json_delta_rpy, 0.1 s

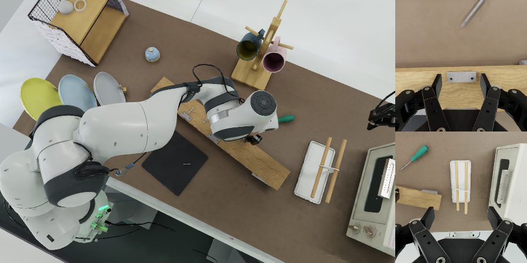R 565 -369 381, -5 -5 -100, 0 -100 5, 88. L 496 -45 77, 0 0 -100, -28 -96 0, 63. Camera 228 16 979, 23 10 -97, 41 -91 0

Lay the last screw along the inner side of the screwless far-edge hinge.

{"left": {"position": {"x": -10.3, "y": 7.2, "z": 3.3}, "rotation": {"roll": -0.1, "pitch": 0.0, "yaw": -3.0}, "grip": 0.25}}
